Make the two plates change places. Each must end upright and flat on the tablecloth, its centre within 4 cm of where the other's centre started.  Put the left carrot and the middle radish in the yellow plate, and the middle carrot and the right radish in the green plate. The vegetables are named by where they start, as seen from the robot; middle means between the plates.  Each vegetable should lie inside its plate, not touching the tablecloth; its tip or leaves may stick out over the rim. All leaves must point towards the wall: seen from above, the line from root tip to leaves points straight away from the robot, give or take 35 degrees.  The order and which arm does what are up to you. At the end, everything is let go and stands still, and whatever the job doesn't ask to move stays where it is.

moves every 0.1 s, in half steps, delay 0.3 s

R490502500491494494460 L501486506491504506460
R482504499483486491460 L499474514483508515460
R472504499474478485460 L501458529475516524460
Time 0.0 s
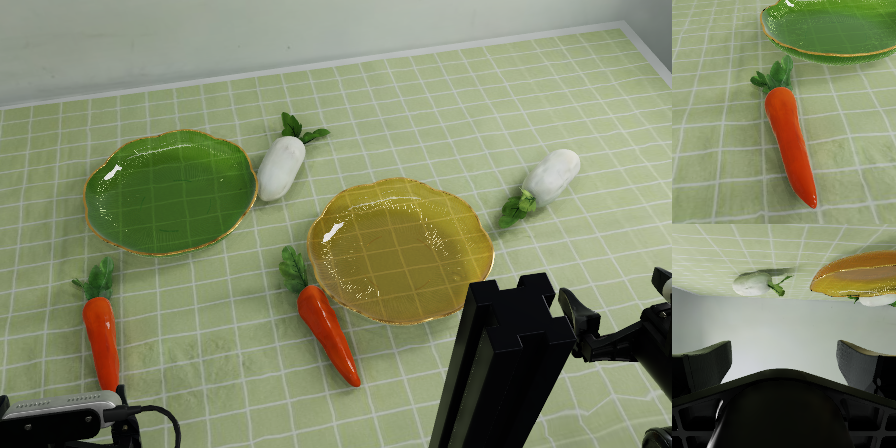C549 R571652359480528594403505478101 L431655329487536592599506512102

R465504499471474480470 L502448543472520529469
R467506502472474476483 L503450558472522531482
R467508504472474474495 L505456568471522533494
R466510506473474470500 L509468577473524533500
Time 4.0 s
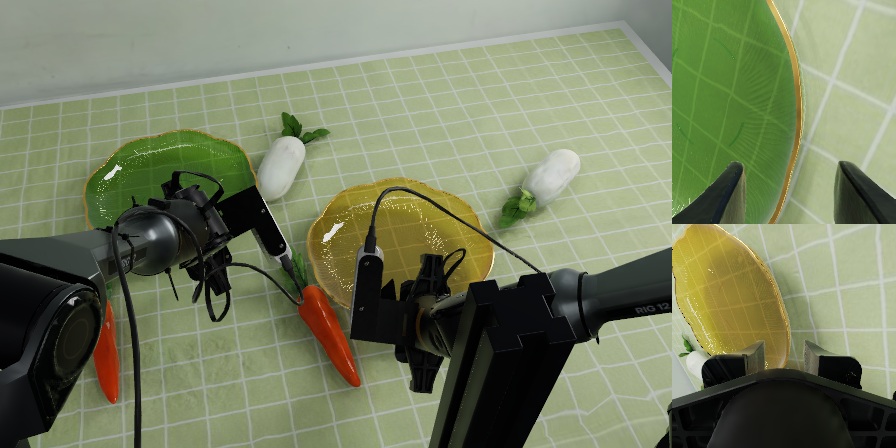C549 R518673360486581557491556418037 L454672391485581557544557431036

hold
hold
R497518516 L497518514
R495534527500500498500 L495532526
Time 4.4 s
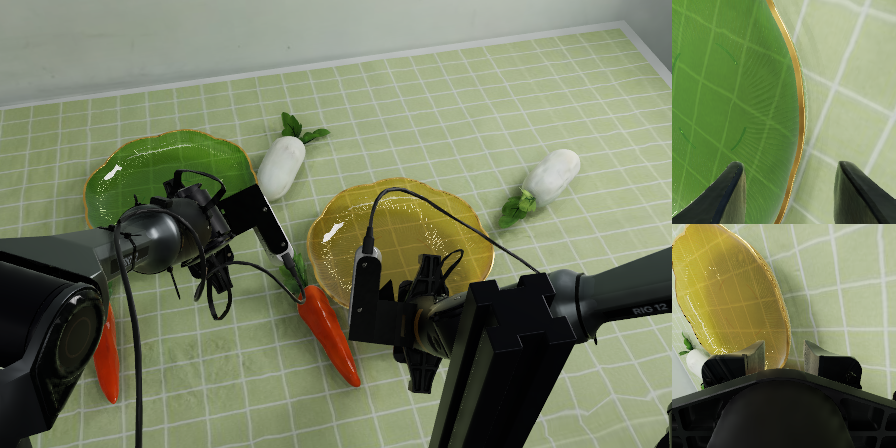C549 R518673360486581557492557418037 L455672391485580558543558431036

R491530523 L493530523
R493530523 L491528523
R491526523 L491524525
R493526523 L491522525
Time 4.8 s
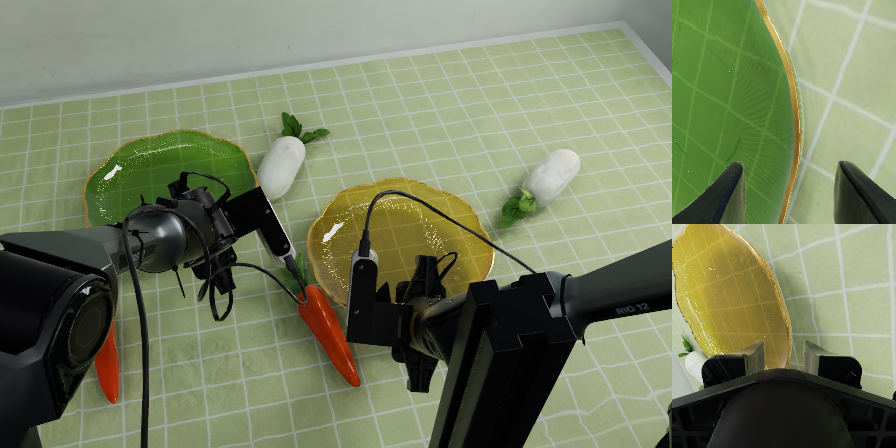C549 R518676362487580558493558419037 L455675393485581557543557430036

R494522519 L492520521
R495518517 L491514515
R495514515502500502500 L491512513
R495514513 L493512513
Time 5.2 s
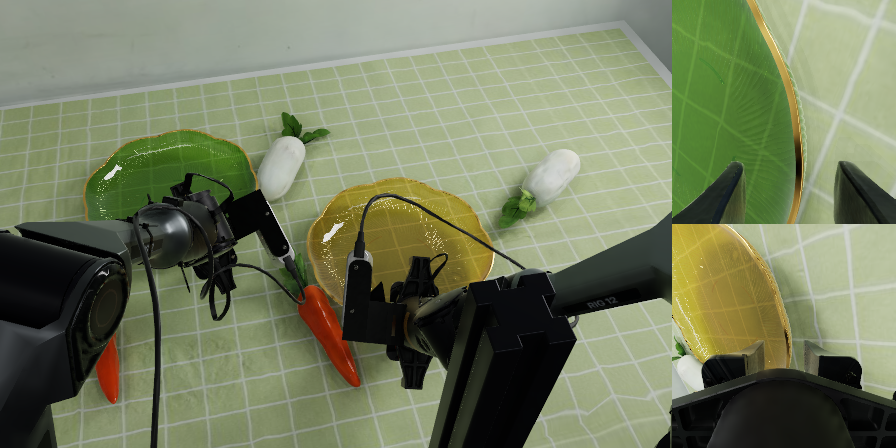C549 R517680365487581558493557418037 L455680397486581557543557430036

R495514513 L493512513
R497516514 L491512513
R498512512 L492508511
R498506508 L493504507
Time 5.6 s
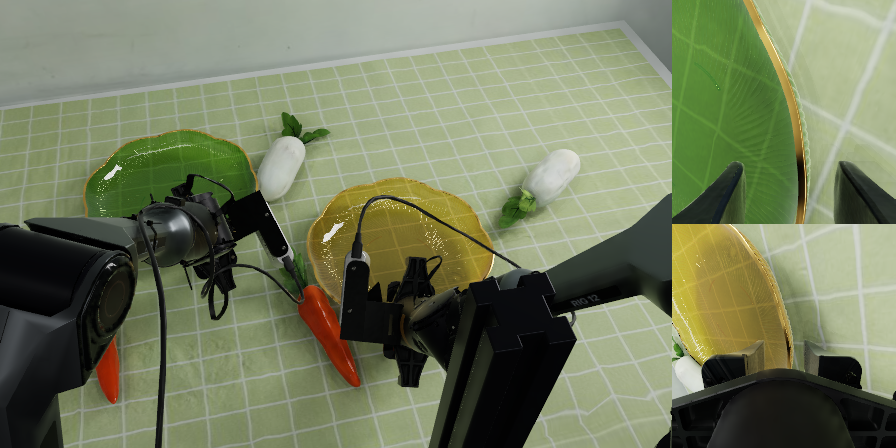C549 R516683367487580558493558419037 L454682399486581558543557430036

R497502504 L495500505
L495500503
L495498503
L494500501
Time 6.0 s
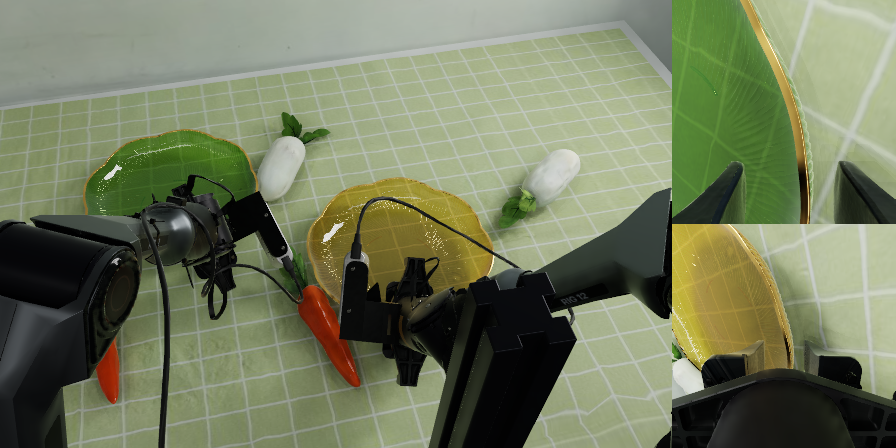C549 R516684369487580558493558419037 L454684400486581557543557430036

L494500501
L494500501
L494500501
L494500501
L496500501
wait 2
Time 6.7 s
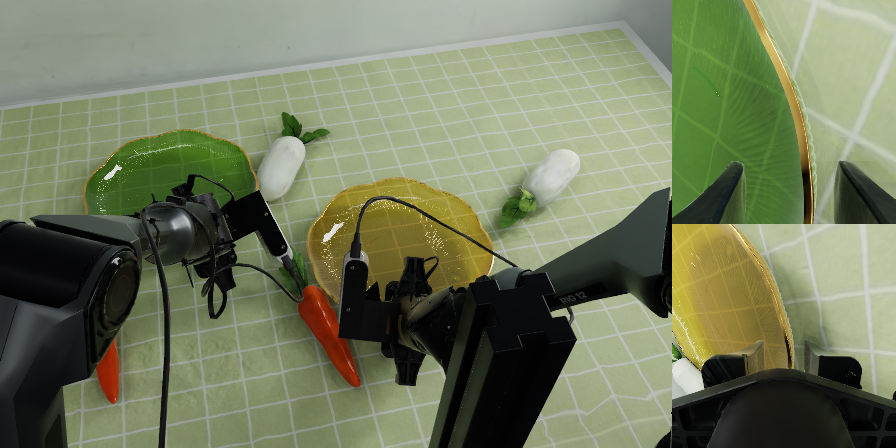C549 R516685369486580558493558419037 L454684400486580558543558430036

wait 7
R502500500500500498463 L500500498500500500464
R500500500500500498463 L500500498500500500464
R500500500500500498479 L500500498500500500479
R502500500500500498495 L498500498500500500495
R502500500500500500495 L500498498500500500495
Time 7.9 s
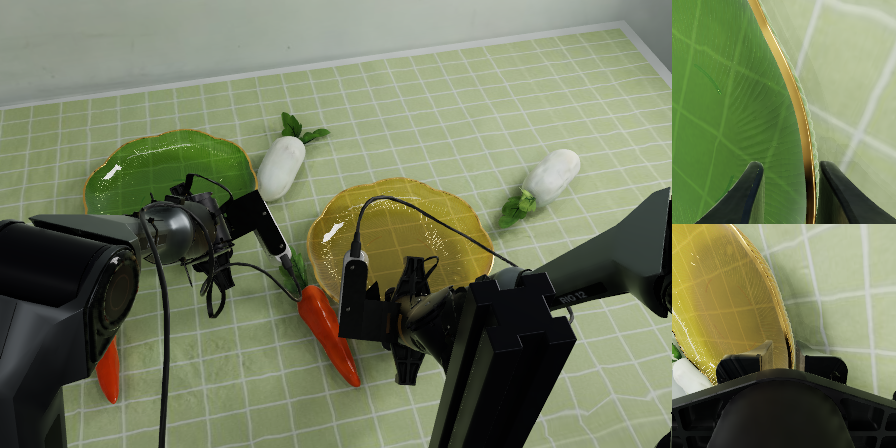C549 R516685369486580558493558419013 L453684401486580558543558431013

R502500500500500500495 L500498498500500500495
R502472500
R500446498
R511408504500504500495 L500472500
R526378511502510500495 L502446500
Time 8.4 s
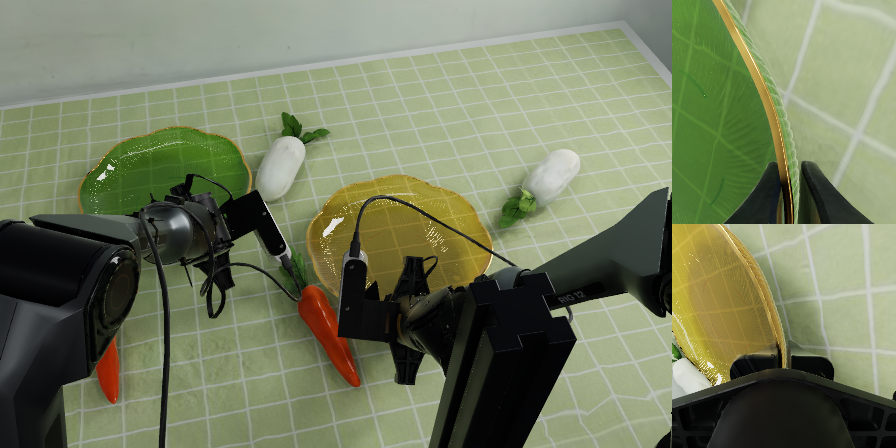C549 R516685369486580558493558419006 L453684401486580558543558431006

R553392523502518498495 L509424498
R573422524503524496495 L515404499
R582444526501528496495 L519398498
R558464517500520498495 L519426498
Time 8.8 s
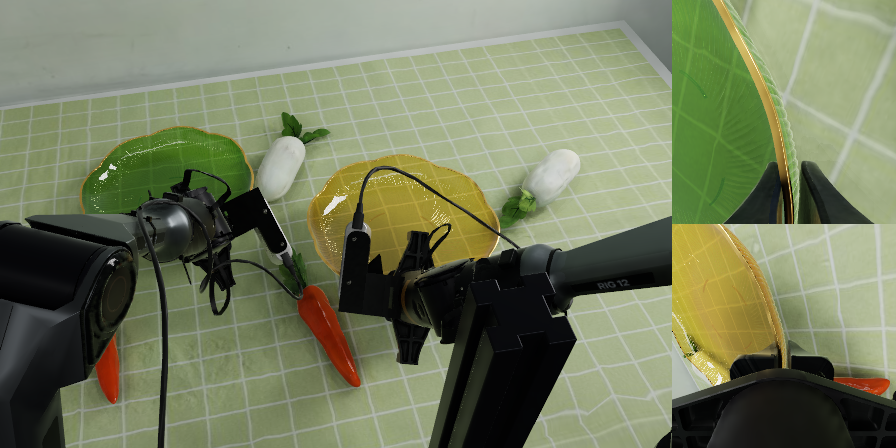C549 R516674369486581558491557418006 L454683400487581557543556430006

R560472518500520498495 L538440493502506500495
R567478521500524500495 L554446486502506500495
R582478528502528500495 L567440480502506500495
R566484519500522498495 L553448488504504501495
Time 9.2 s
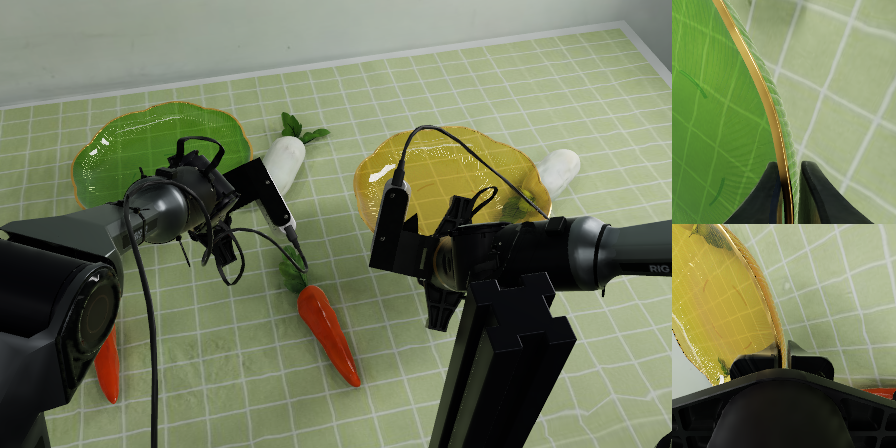C549 R527664374496580559480558421006 L456669400485581556544556430006

R566488517500522498495 L558458487506504501495
R572488518500522498495 L565468482504504499495
R585488523500528498495 L576470478
R566490515500520498495 L558472487506504499495
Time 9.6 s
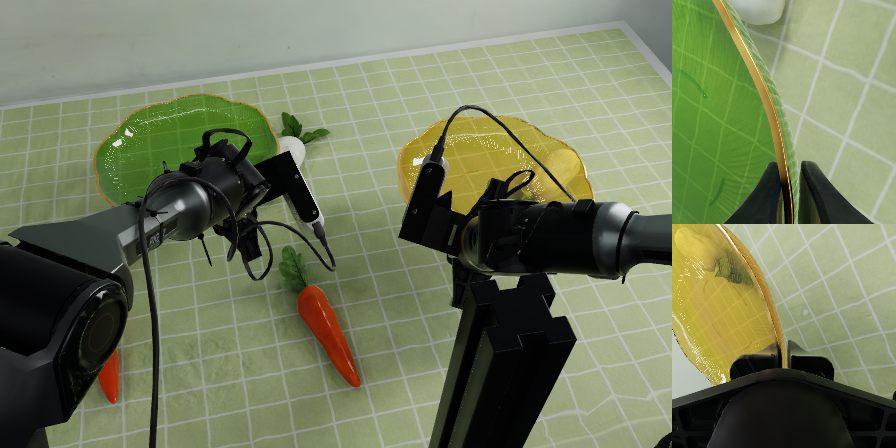C549 R538662379504580560468558425006 L465664397486582556541556428006

R566490515500520498495 L558476487506504501495
R571488520500522500495 L564480484504504501495
R583488524500528500495 L575482480504504503495
R560490516500520500495 L558486485
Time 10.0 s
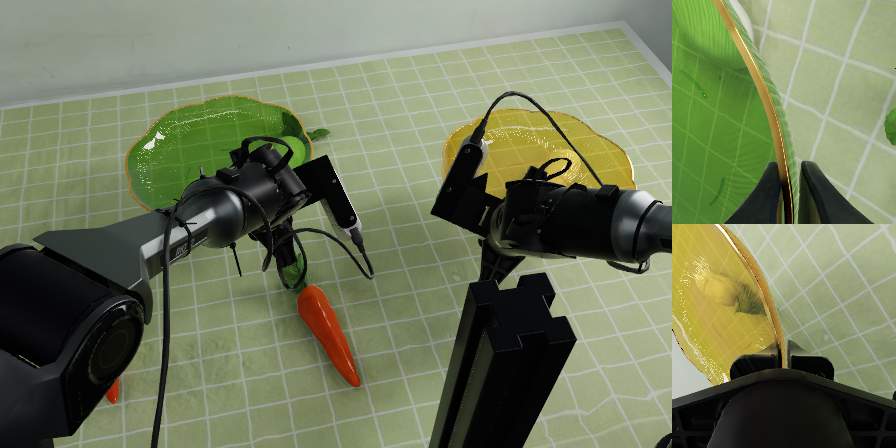C549 R549661383513580558459558430006 L476662393489582557540556427006

R558488515500520500495 L558488485
R568486519502522500495 L562488484504502501495
R581484526502526500495 L571488481504504501495
R557484521502518500495 L558488487
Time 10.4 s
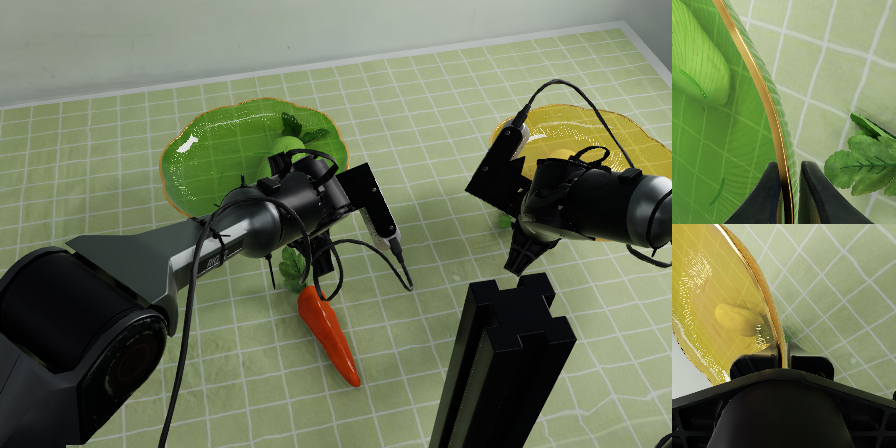C549 R560660387521580556449558436006 L487661390490582557538556426006

R551484522502518500495 L558488485
R557488523500520500495 L564488484504502503495
R570490526500524500495 L576486478504504503495
R550492518500516500495 L556488484
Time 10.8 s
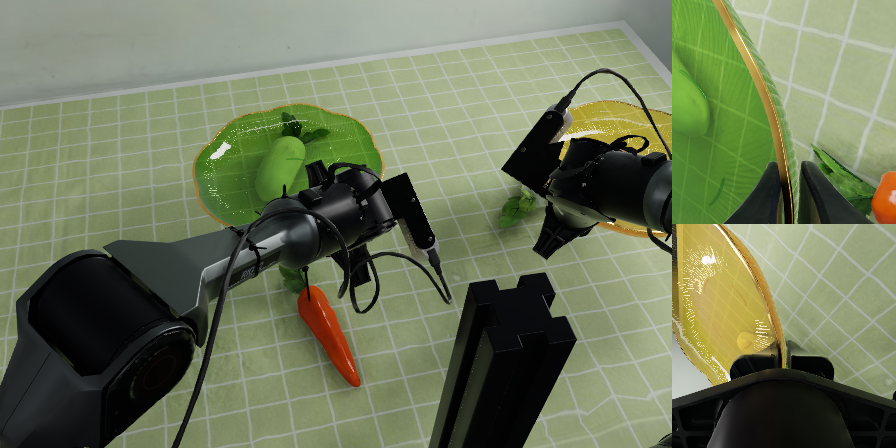C549 R572659390529580552441558443006 L497661387492582557536556426006

R538492516500514500495 L556488484
R536490515500512500495 L562492484504502503495
R542490516500514500495 L573492480504502503495
R528492512500510500495 L554492482
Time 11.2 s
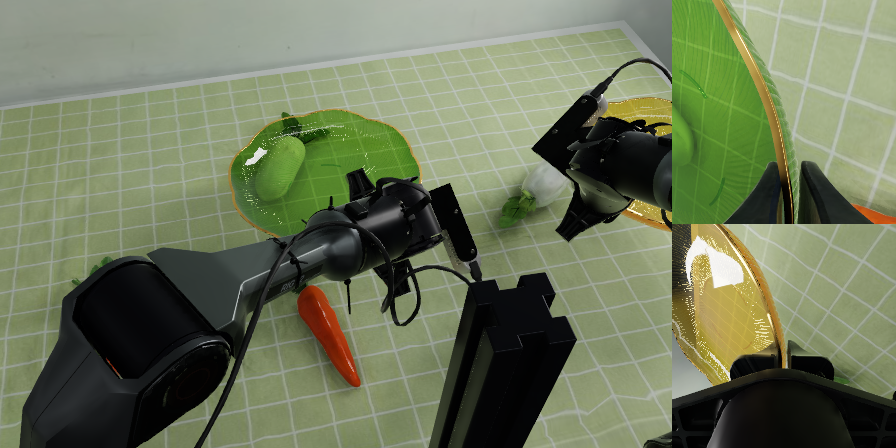C549 R582658393535580548434558452006 L509661383493581558534556425006

R513494507 L551504481504502501495
R502494502 L556514482
R500494500 L565522482504502501495
R500494500 L558540483
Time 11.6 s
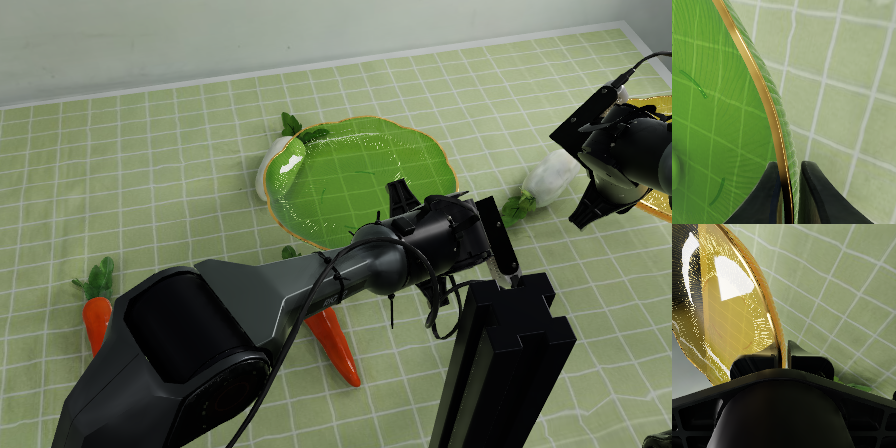C549 R587658396538580546431558457006 L519662380493581558532557424006

R500494500 L543548486
R500494500 L530548494
R500494500 L520526502506502499495
R500494500 L515518505507504497495
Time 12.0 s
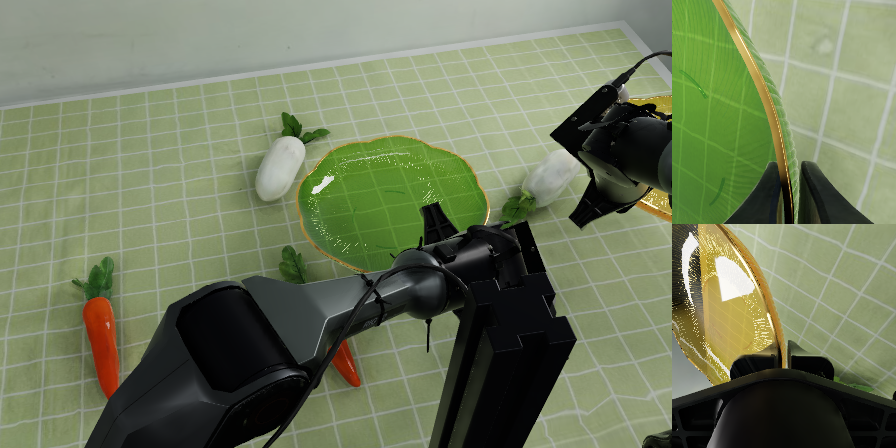C549 R588658396539580545431558457006 L529670376494582557531556423006

R500494500 L513514507507504497495
R500496500 L507520503506502499495
L504522503
L504518501
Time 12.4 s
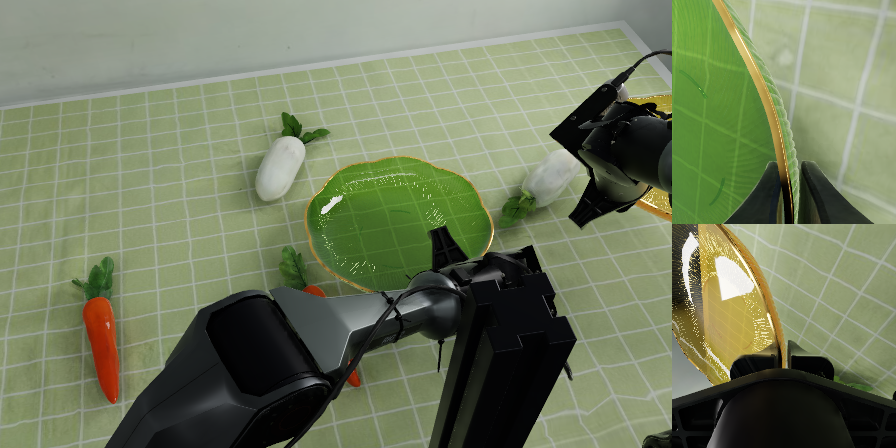C549 R587658396538580545431558456006 L532677375494581558531557423006

L504512501
L504510501
L504510501
L504510501
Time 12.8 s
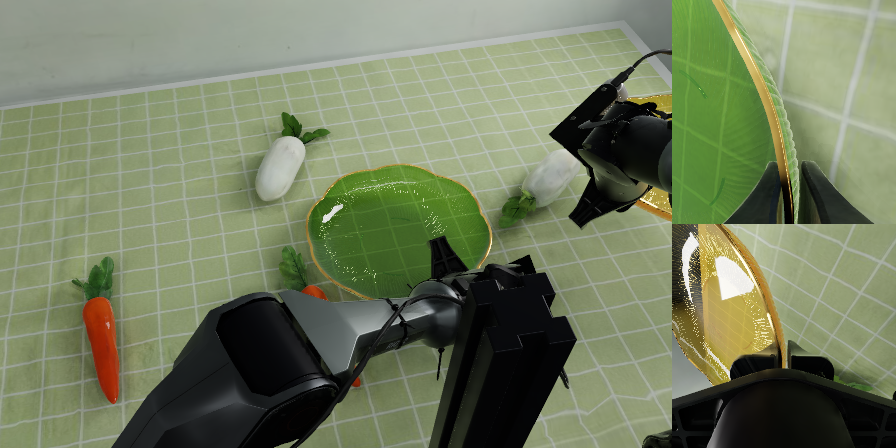C549 R587658396538580545431557456006 L532682375493581558531557424006

L504506501
L502504500
hold
hold
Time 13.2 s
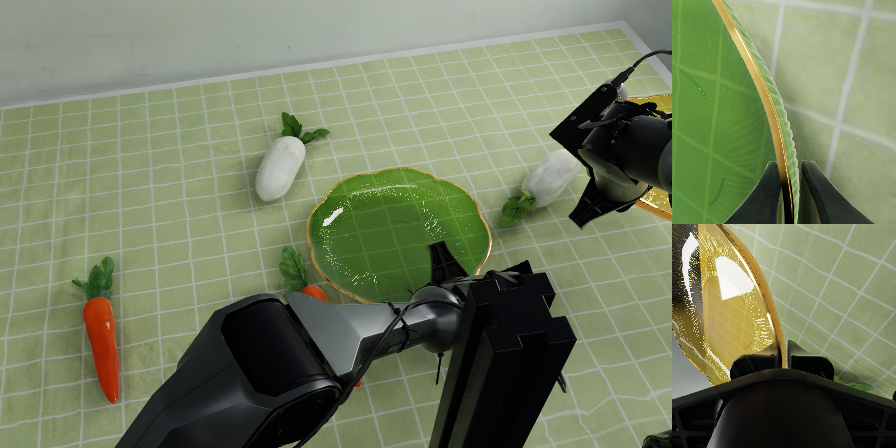C549 R587658396538580545431557456006 L532684376494581559531557424006

L502502498
L502502498
hold
hold
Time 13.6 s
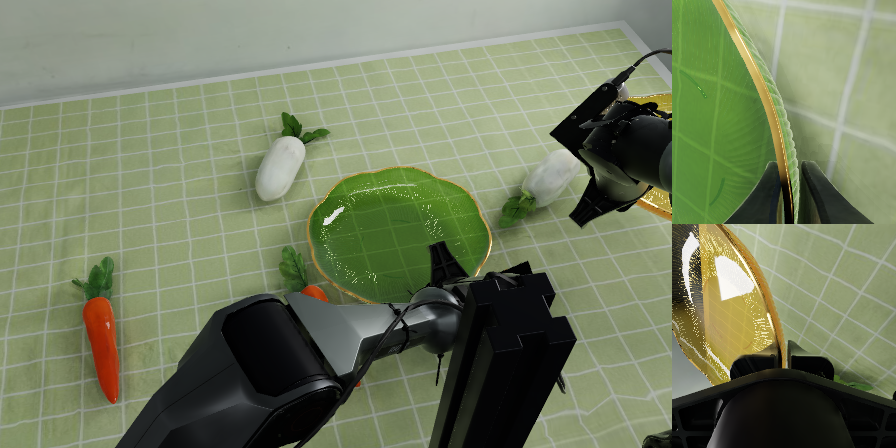C549 R587657396538580546431558457006 L532684376494580559531558424006

hold
hold
hold
hold
hold
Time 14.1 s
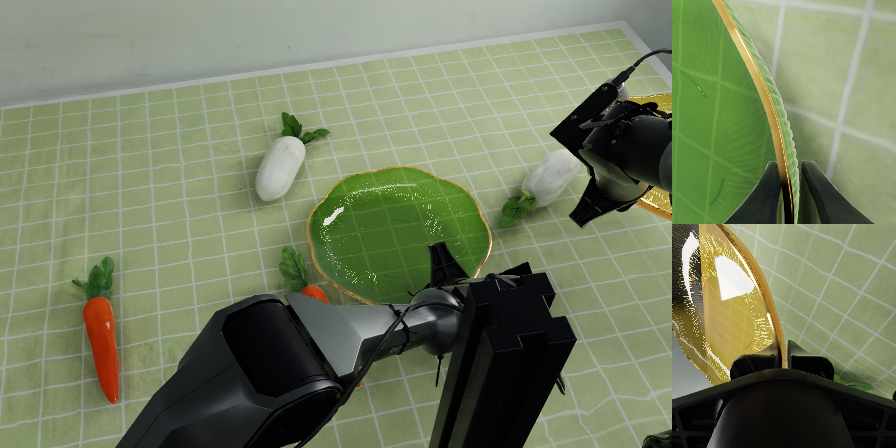C549 R587657396538580546431558457006 L532684376494580560530558425006

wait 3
L500498498500500500540
L498496498500500500540
L498484487500500500533
L498470479500498500513
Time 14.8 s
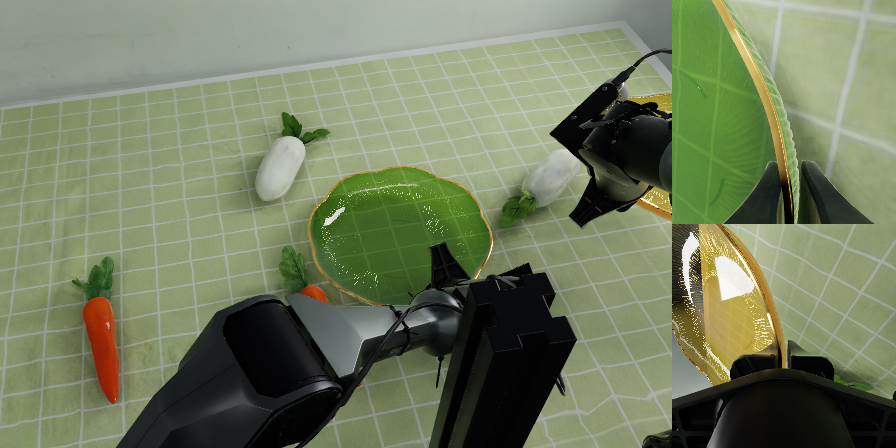C549 R587657396538580546431558457006 L532684376494580560530559425011

L498444471
L496422467
L492418468
L464428475494488497500
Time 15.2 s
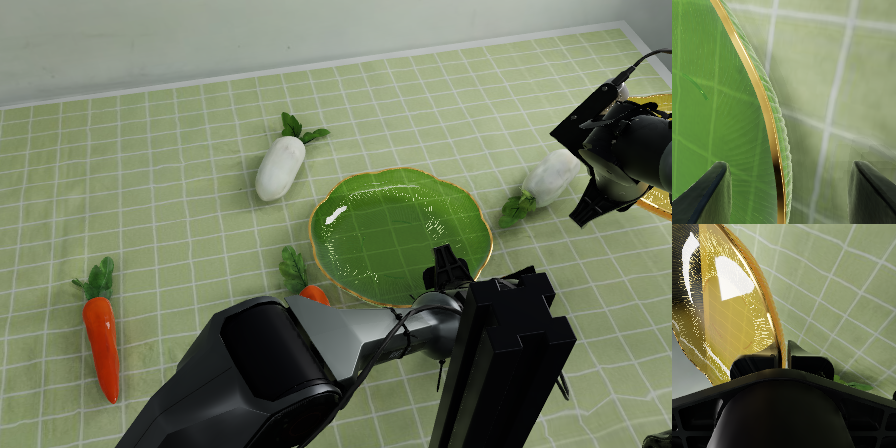C549 R587657396538580546431558457006 L534682374496580560529559425048

L439438478493482493500
L424450481492478488500
R480500500500494500495 L411470485491472486500
R459500500500486500495 L404484489489468484500
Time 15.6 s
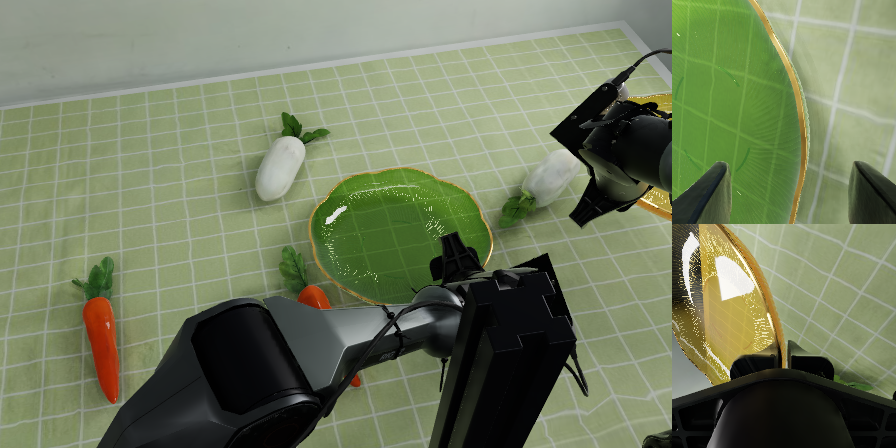C549 R587657396538580546431558457006 L533670369497580561532558425048

R445502499500482500495 L404492489489466484500
R427502500500476500495 L410494491492468480500
R415502498500474500495 L414496489492468480500
R407502498500472500495 L414498489492468480500
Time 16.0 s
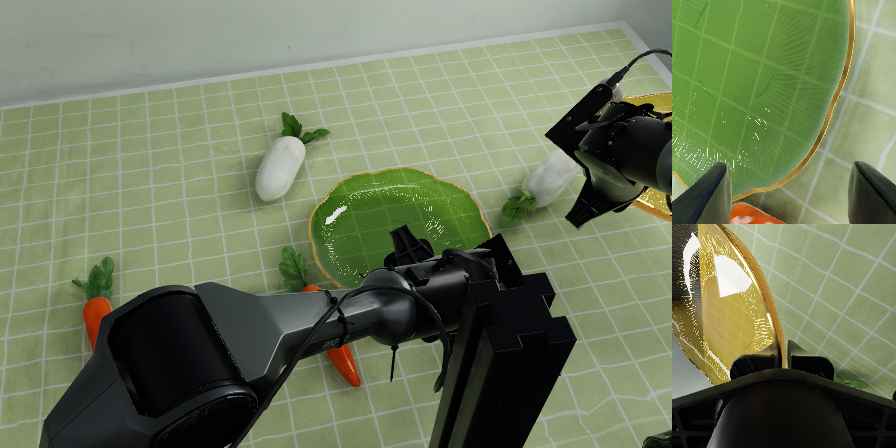C549 R586657396538580546432558455006 L521665367494582557543554428048

R435502500502480500495 L440496494495478485500
R435504501500480500495 L440496492494478487500
R427506500500478500495 L432498493493474484500
R412506501500472500495 L421498489491470482500
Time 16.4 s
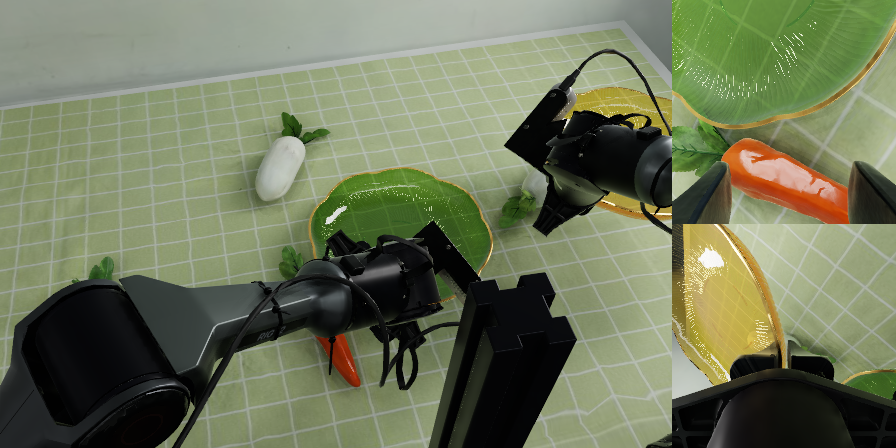C549 R572657396530580552440558445006 L505665365493585553561545435048

R433508501498478500495 L440498492492476486500
R430508503498478498495 L440498492494478487500
R418508502500474498495 L432500491494476487500
R404510500498470500495 L421500489493470484500
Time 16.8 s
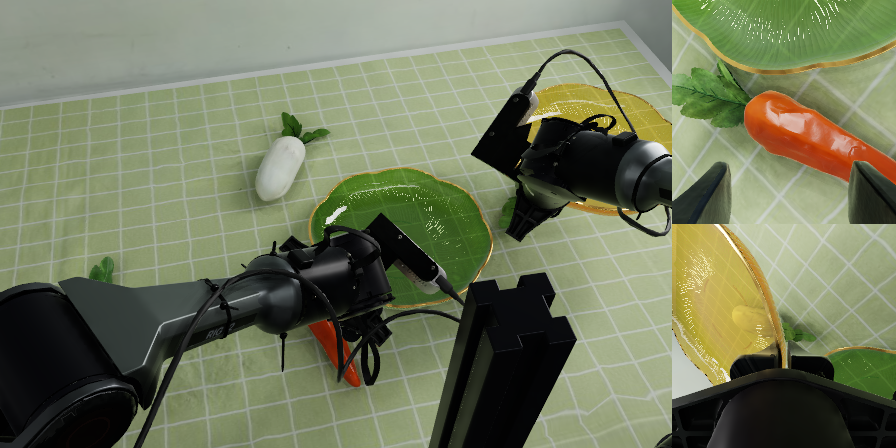C549 R561657395524580555446558439006 L494664364492587549572539443048

R429508500500476500495 L440500492494476489500
R426508502500476500495 L441498490494476487500
R418510500500474500495 L435498489492474486500
R404510500498468500495 L421500489493470484500
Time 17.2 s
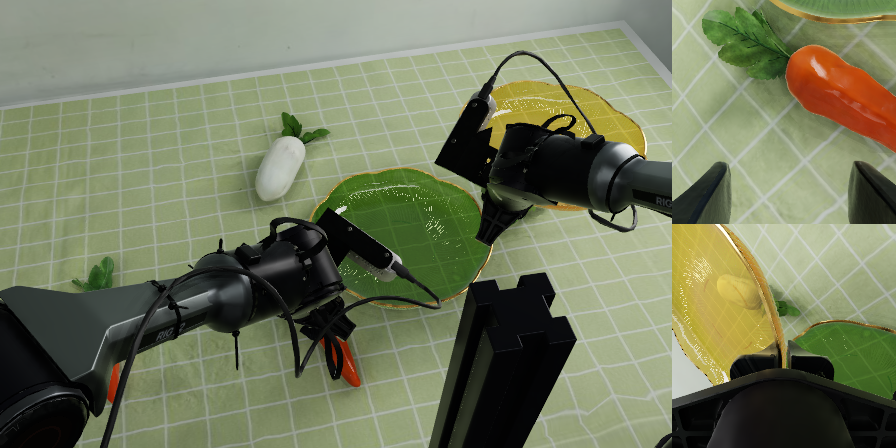C549 R550657395517580557454558433006 L484665363492588546581533451048

R425508500498474500495 L441500490494478489500
R423508497500474500495 L441500488494480489500
R415508496500474500495 L435500489494478489500
R401510495500470500495 L423500487492474486500
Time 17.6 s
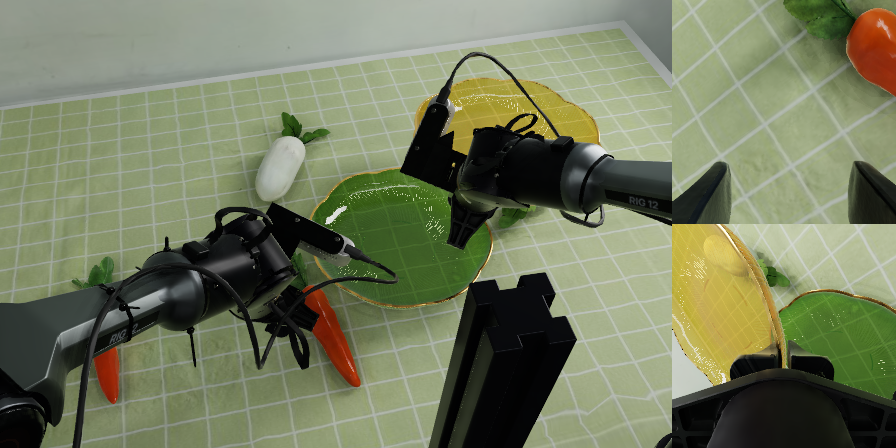C549 R539658396510580559463558427006 L473665361491590542590526464048

R423508497500476502495 L445500489494480491500
R423508497498476502495 L445500489494480491500
R415508496498474502495 L437500488494478489500
R401510495498468502495 L423500487492472488500
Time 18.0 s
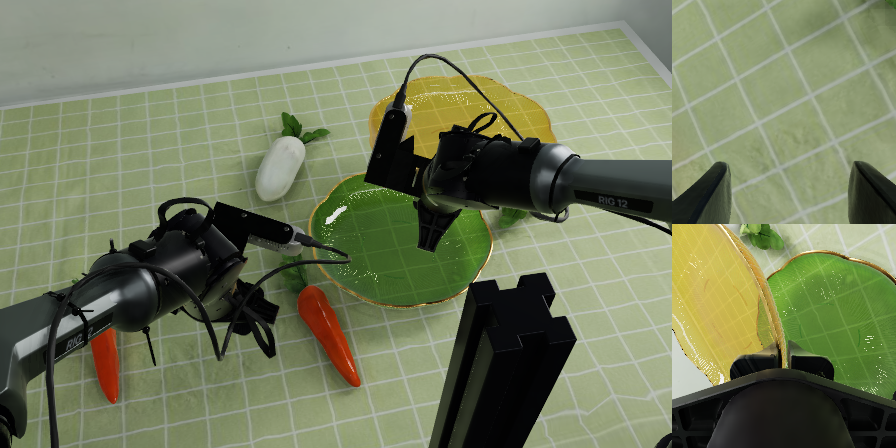C549 R527658396503580560473559424006 L462665360491592539595520475048

R422510493500474502495 L445500489494480491500
R420508493500474502495 L445498489496480491500
R414508493500474502495 L436500485494478491500
R400506493498470502495 L424500483492472488500
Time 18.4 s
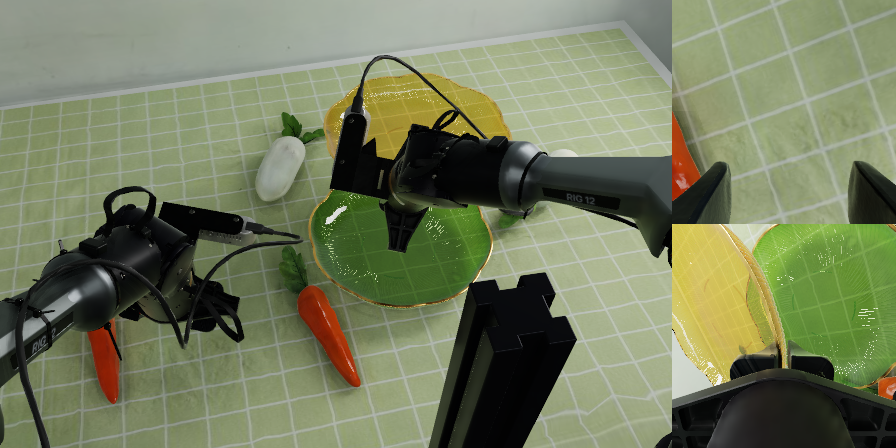C549 R517658396497580560481558421006 L453665359491593535598515486048

R422506493498474502495 L446500485494480491500
R420506491500474502495 L446502483494480491500
R412506491500472502495 L436502481492478490500
R400506493500468502495 L424504481490472490500
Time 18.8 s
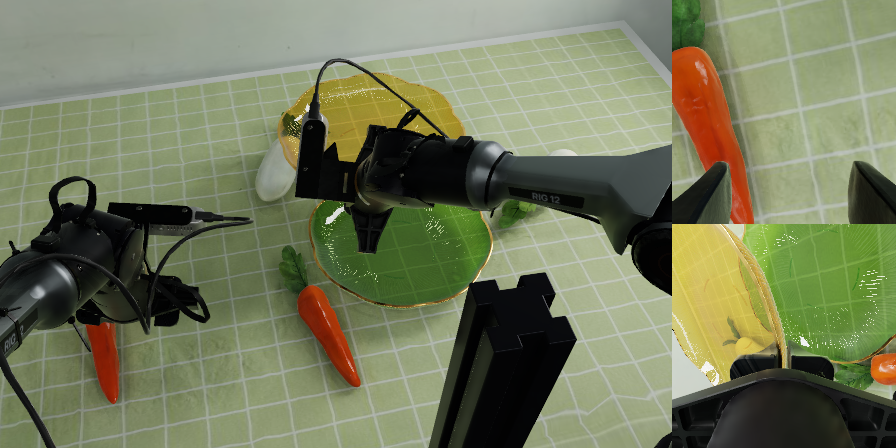C549 R504659396488581558493558419006 L441665358491594532600509501048

R420506491500474502495 L446502483491480492500
R418506490499474504495 L450504486493480493500
R412506491499474504495 L445506489493480493500
R398504490499468504495 L435508489492474490500
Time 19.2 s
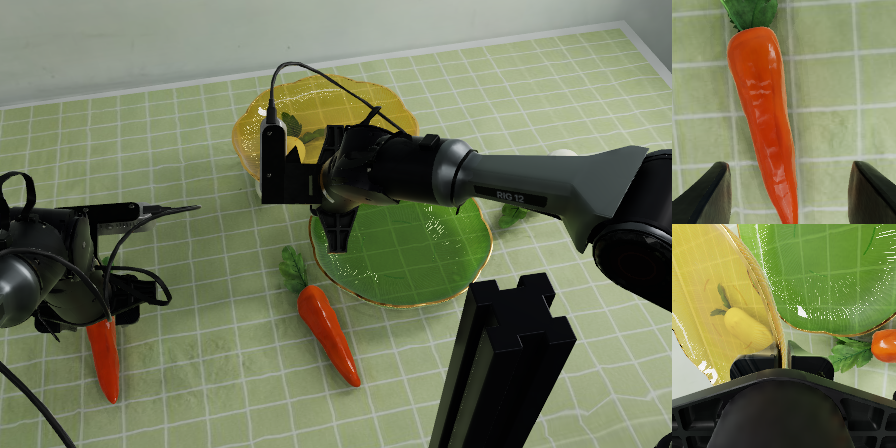C549 R492659396482581556505557418006 L430665356491595529599505515048

R421504489499474504495 L453506493493482493500
R421506487500474502495 L470516496495488493500
R414508489499474504495 L482524499495492493500
R402508491499470504495 L482532500497494493500
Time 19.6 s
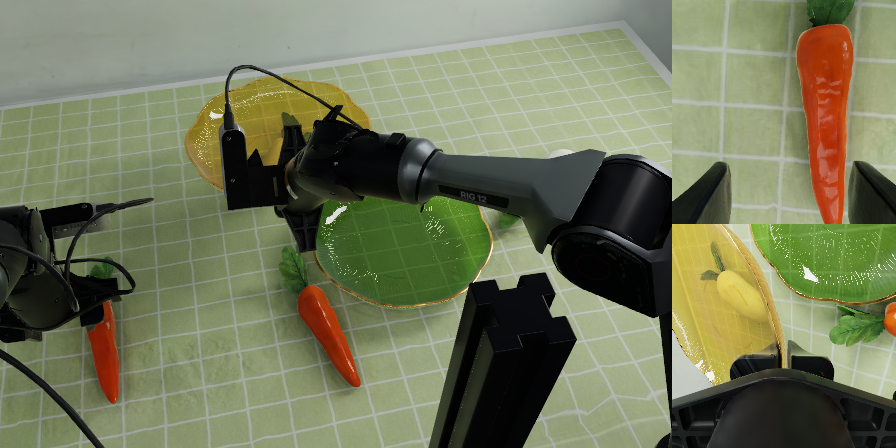C549 R480660396474581552515557419006 L420666355490596525596503527048

R425508487500476502495 L487524502499496496500
R427518486500476502495 L494516501
R423528487500476502495 L500508500
R411536489499474504495 L500506498
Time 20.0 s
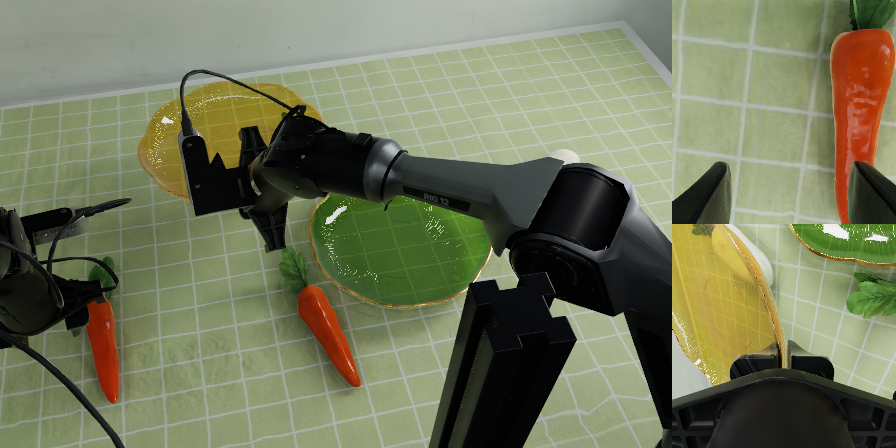C549 R468661396467581548526556422006 L416669355491597523595502532048

R434528485499480504495 L501506496
R446542485499484504495 L500506498
R454552487499486504495 L500506498
R451556490501486506495 L501506496
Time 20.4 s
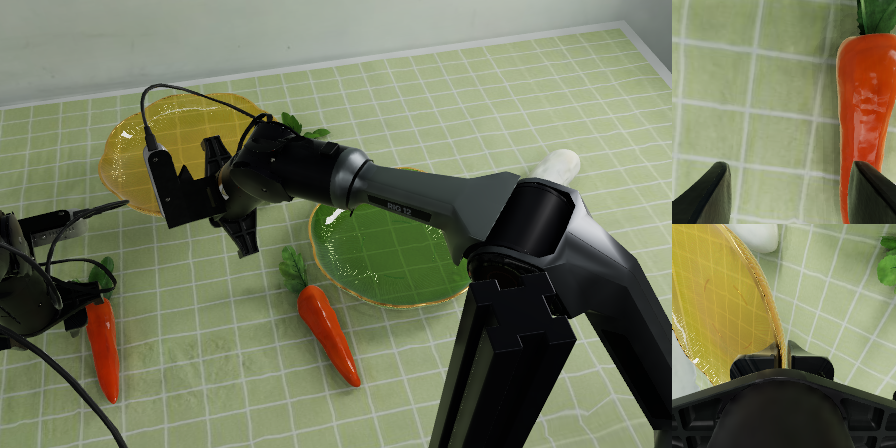C549 R458666395462582543535556425006 L416670355490597523595502532048

R459538492503488507495 L503504496
R467530492502492509495 L503504496
R471522492502494509495 L500504498
R473524493502496509495 L500504498
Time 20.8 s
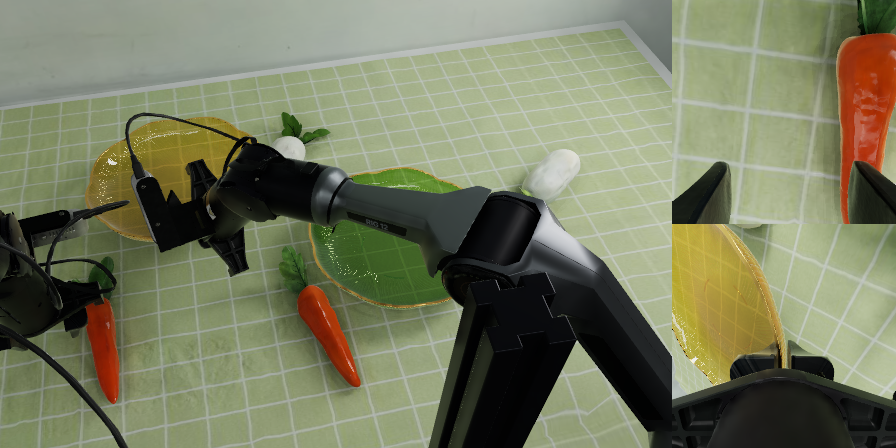C549 R453675394462583540541554426006 L416670355490597523595502532048

R477528491500496508495 L503504496
R482528490501496506495 L503504496
R483524491501496506495 L502504498
R483518493501498506495 L500504498
